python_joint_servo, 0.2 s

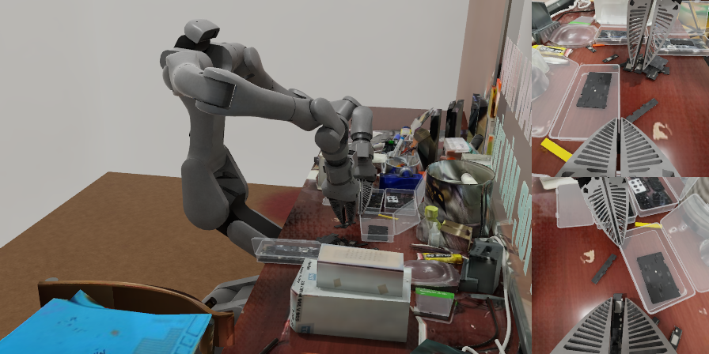R joints 16 -58 -115 -111 53 -39 38, 230 -100 56, 6 42 -91, 99 -13 0, 15. L joints 62 48 31 -112 -16 43 -57, 241 34 29, 17 -68 -71, -97 -24 0, 2. Base. Camera 593 -1737 796, -33 88 -34, 94 35 0
right.servo_j([0.271, -1.013, -2.006, -1.941, 0.926, -0.672, 0.662])
right.gripper.move(0.015)
left.servo_j([1.080, 0.831, 0.542, -1.947, -0.274, 0.759, -0.995])
left.gripper.move(0.002)
base.move(0.000, 0.000, 0.000)

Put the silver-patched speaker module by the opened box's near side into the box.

right.servo_j([0.274, -1.013, -2.004, -1.941, 0.928, -0.674, 0.664])
right.gripper.move(0.013)
left.gripper.move(0.000)
